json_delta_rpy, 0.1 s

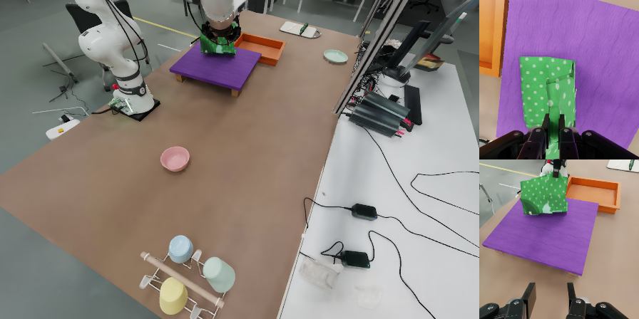R 420 -364 399, -30 62 -72, 90 43 0, 40. L 213 63 304, -17 -6 -98, 37 -93 -1, 12. Camera 831 -1084 771, -21 54 -82, 89 45 6

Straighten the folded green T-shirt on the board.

{"left": {"position": {"x": -2.5, "y": 8.6, "z": -12.9}, "rotation": {"roll": 0.1, "pitch": -0.4, "yaw": 0.0}, "grip": 0.00}}
